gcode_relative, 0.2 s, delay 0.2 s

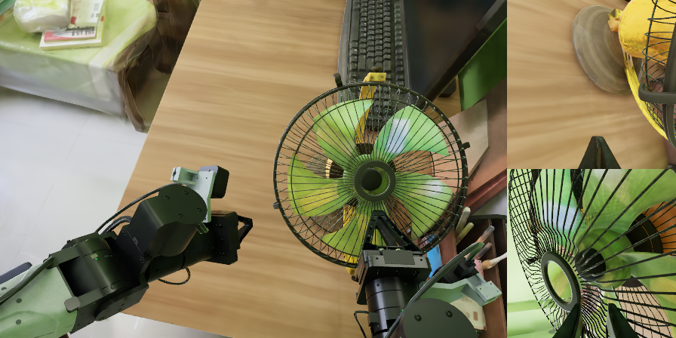R 259 -182 227, 96 10 -25, -24 -13 -96, 17. L 256 0 137, 57 -55 -61, -10 -78 61, 0. Camera 77 -49 674, 46 9 -88, 19 -98 0

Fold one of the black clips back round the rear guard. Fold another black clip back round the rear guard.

T1 G91 G1 X-12.1 Y-18.0 Z-9.0 A-4.1 B3.6 C-0.2 S9.9
T2 G91 G1 X31.8 Y-12.9 Z45.7 A4.8 B-4.1 C-10.8 S0.0
